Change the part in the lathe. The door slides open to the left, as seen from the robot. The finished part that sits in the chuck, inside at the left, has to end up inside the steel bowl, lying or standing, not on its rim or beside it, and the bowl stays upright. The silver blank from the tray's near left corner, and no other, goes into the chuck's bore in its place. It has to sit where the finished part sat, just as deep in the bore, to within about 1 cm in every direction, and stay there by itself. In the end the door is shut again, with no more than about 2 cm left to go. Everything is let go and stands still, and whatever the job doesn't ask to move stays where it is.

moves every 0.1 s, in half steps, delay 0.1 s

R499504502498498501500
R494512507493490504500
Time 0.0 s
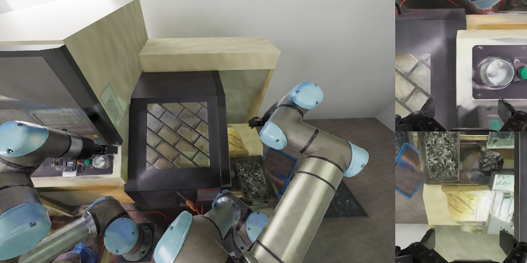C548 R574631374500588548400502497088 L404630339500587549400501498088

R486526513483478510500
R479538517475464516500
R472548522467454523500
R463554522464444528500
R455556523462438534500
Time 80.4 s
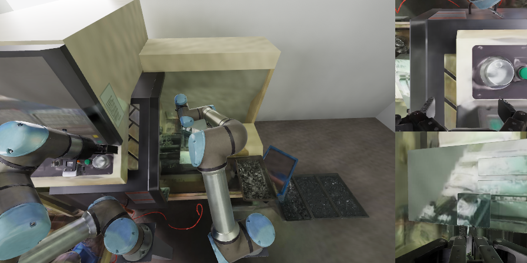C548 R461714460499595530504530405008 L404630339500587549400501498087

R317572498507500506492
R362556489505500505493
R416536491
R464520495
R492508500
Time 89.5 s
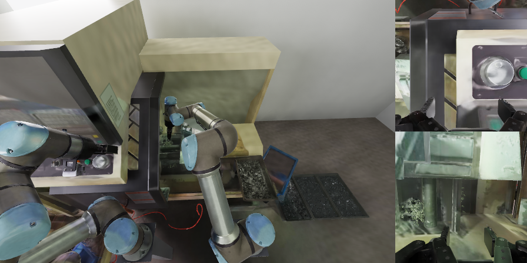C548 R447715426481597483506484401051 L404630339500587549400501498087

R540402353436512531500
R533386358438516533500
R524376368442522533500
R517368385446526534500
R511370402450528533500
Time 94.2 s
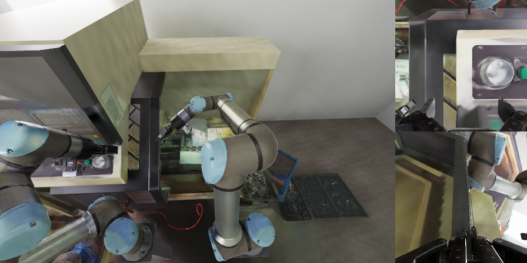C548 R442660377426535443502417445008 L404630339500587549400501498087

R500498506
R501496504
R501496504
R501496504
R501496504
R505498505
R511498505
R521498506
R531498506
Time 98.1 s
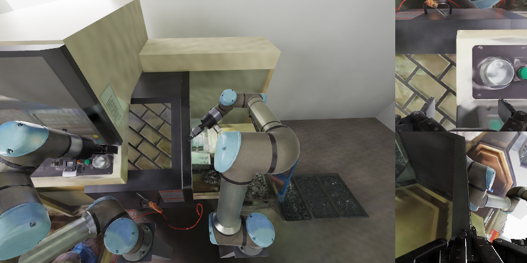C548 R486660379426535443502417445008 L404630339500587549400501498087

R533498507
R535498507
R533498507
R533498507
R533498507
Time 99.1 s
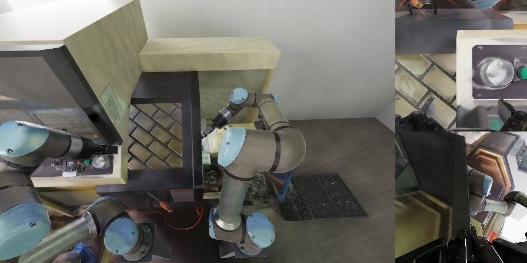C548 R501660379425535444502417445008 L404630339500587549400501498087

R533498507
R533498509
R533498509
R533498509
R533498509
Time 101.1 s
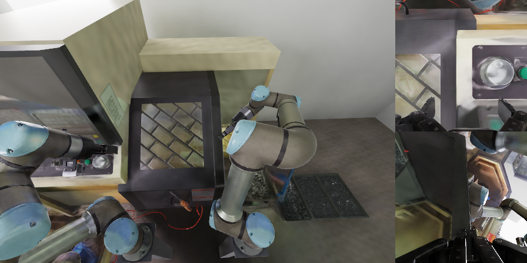C548 R529660380425535443502417445008 L404630339500587549400501498087

R484500500
R480500499
R463500499
R471500499
R480500499
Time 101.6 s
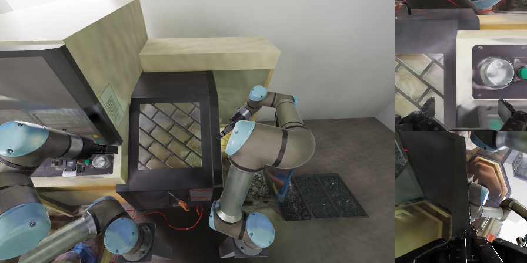C548 R525660380425535443502416445008 L404630339500587549400501498087

R488500499
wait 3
R504500501
R508500500
R520500501
R531500502
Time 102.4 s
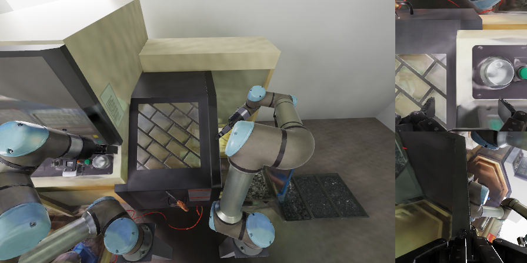C548 R524660380425535443502417445008 L404630339500587549400501498087

R525500500
R525500500
R525500500
R527500501
R523500500
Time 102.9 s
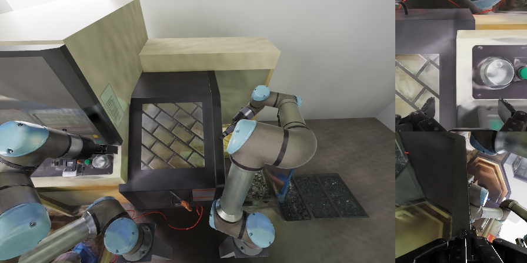C548 R530660380425535444502417445008 L404630339500587549400501498087

R523500500
R525500500
R523500500
R515500500
R513500499
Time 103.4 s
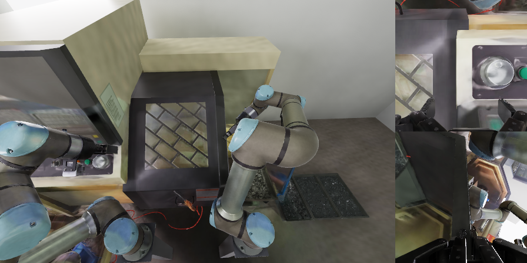C548 R535660381425535444502417445008 L404630339500587549400501498087

R506500500500502500540
R504500499502502501540
R502500501502502501540
R502500499502500501530
R511496507500500500518
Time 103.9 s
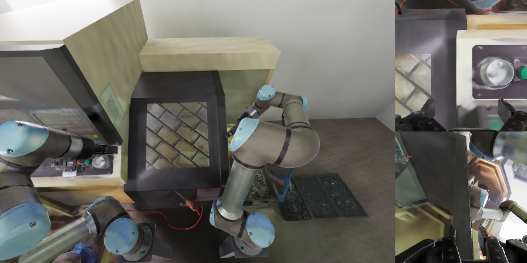C548 R536660381425535445502417444046 L404630339500587549400501498087

R519494513501500498505
R524492519
R523492516
R523492516
R521494516
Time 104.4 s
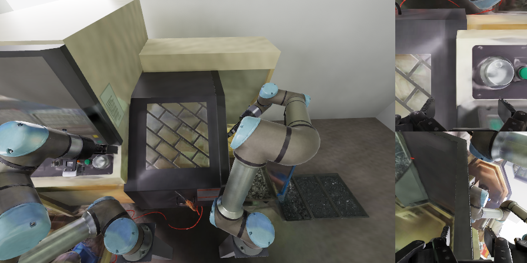C548 R540659384425536445501417444051 L404630339500587549400501498087

R519494515
R515494512
R514494510
R513496507
R511498507
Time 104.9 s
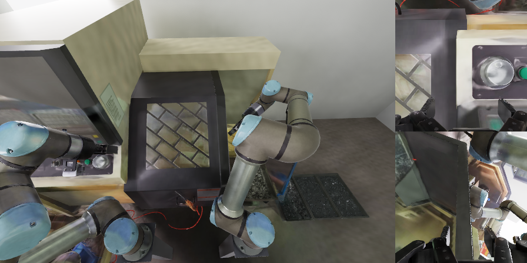C548 R544657387425536445501417444051 L404630339500587549400501498087

R512492509
R515484514
R518478517
R518478517
R512486509
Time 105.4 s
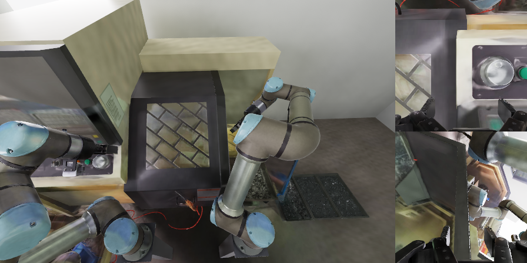C548 R547654390425536445501417444051 L404630339500587549400501498087

R505494503
hold
hold
hold
hold
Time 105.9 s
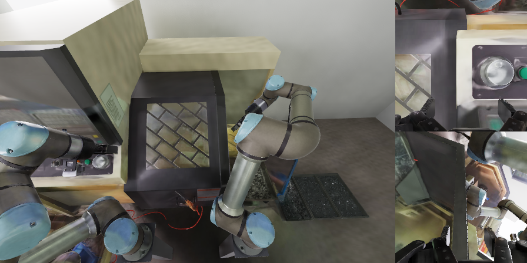C548 R548653391425536445501417444051 L404630339500587549400501498087

hold
hold
hold
hold
hold
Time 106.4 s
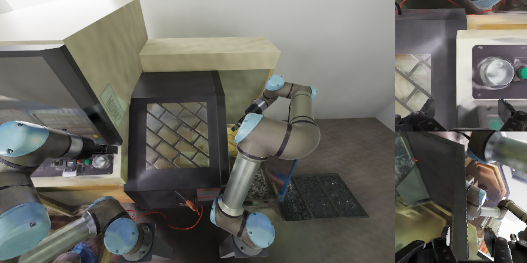C548 R548653391425536445501417444051 L404630339500587549400501498087

hold
hold
hold
hold
hold
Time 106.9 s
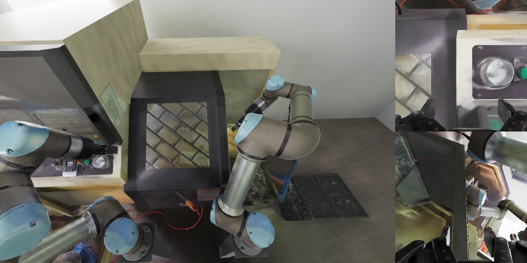C548 R548653391425536445501417444051 L404630339500587549400501498087

done
